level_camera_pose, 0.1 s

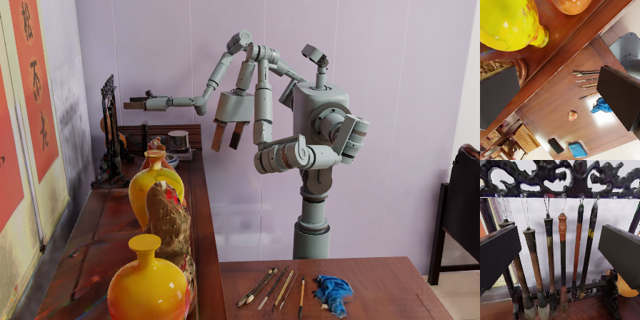R -481 471 2012, -100 3 5, 5 0 100, 88. L -48 475 1435, -28 96 -4, 57 20 79, 88. Camera 1059, 0 34 94, 100 0 0
R380618753400503505505500600088 L488619609472596496557520579088

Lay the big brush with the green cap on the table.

R380622742400501494494500600088
